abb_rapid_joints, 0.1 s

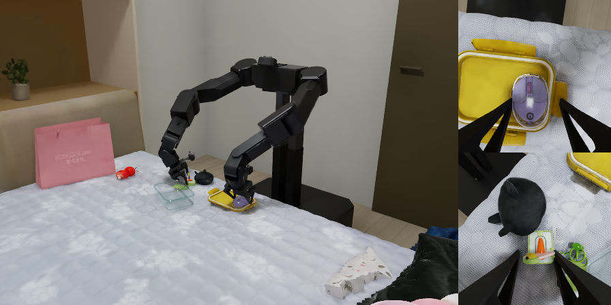R joints -70 17 104 -39 26 60 -57, 493 -154 17, -34 41 -85, 78 62 -1, 56. L joints 75 -19 -115 53 -57 -35 72, 491 191 34, -38 -5 -92, -14 99 1, 78. Camera 1700 1211 818, -70 -63 -34, -67 74 0
T_ROB_R: MoveAbsJ [-69.7,16.6,103.9,-39.4,25.9,60.1,-56.9], vmax, fine, tool0;
T_ROB_R: g_MoveTo 55.6;
T_ROB_L: MoveAbsJ [75.3,-18.7,-115.3,52.7,-56.6,-35.4,71.7], vmax, fine, tool0;
T_ROB_L: g_MoveTo 77.8;

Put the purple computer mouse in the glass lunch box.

T_ROB_R: MoveAbsJ [-69.6,16.5,103.1,-39.3,25.0,60.3,-56.6], vmax, fine, tool0;
T_ROB_R: g_MoveTo 56.4;
T_ROB_L: MoveAbsJ [74.6,-18.1,-115.0,52.6,-56.3,-35.4,71.5], vmax, fine, tool0;
T_ROB_L: g_MoveTo 78.6;
